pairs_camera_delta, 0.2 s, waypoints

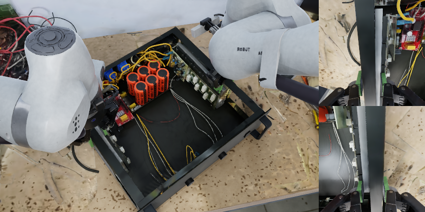R 174 -62 797, 0 49 87, 79 -54 31, 37. L -152 72 711, -1 48 88, 78 -54 30, 34. Camera 771, 0 -49 -87

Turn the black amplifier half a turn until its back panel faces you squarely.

R: position x=+0 y=-1 z=+2 grip=-37 | L: grip=-34
